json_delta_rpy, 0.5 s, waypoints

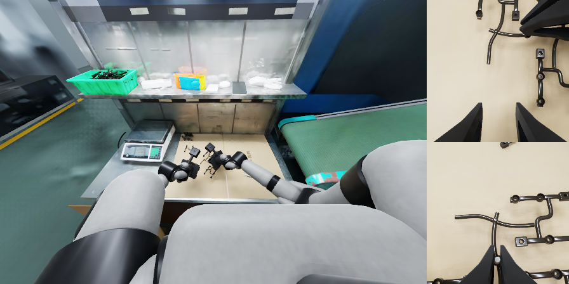R 505 89 55, 42 60 -68, 81 -58 0, 5. L 439 165 77, 55 -28 -79, -47 -88 -1, 29. Base. Camera 65 60 661, 71 1 -71, 0 -100 -1

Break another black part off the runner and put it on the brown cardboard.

{"right": {"position": {"x": -0.1, "y": -0.1, "z": -0.1}, "grip": 0.00}, "left": {"position": {"x": -34.7, "y": -39.9, "z": -7.1}, "rotation": {"roll": 0.2, "pitch": 0.0, "yaw": -0.7}, "grip": 0.33}}
